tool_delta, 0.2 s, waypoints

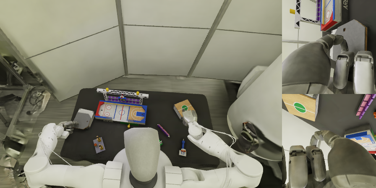R 335 1106 529, 8 87 49, -15 50 -85, 0, tips -41 -88 188, -40 -91 189, -28 -73 99, -8 -77 94, 10 -84 84. L -453 1206 503, 85 41 32, -48 87 15, 0, tips -40 90 185, -42 95 185, -28 77 99, -7 79 94, 11 85 83. Camera 1320, 2 84 54, 100 -2 0

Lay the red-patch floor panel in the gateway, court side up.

R500500500500500500500t500500500i500500500r500500500 L519500487514473482500t500499501i500499500m500500500r500500500
